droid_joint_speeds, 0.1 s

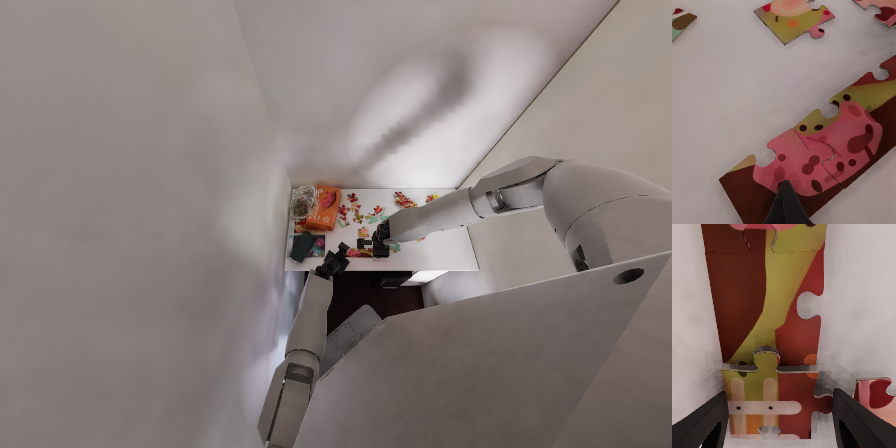R joints -32 -55 93 81 -47 -38 4, 323 -348 18, -2 1 -100, 77 -64 -2, 54. L joints 12 1 -52 -46 -7 -2 25, 407 -215 15, 20 -76 -62, -97 -25 -1, 0. Torso joints -36. Base. Head -38 65. Camera 183 7 983, 35 -27 -90, -62 -79 0

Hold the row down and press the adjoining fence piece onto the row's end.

[0.00, 0.01, 0.00, -0.02, 0.00, 0.01, 0.00, 0.45, 0.00, 0.00, 0.00, 0.00, 0.00, -0.01, 0.00, 1.00, 0.000, 0.000, 0.000, 0.00, 0.00, 0.00]
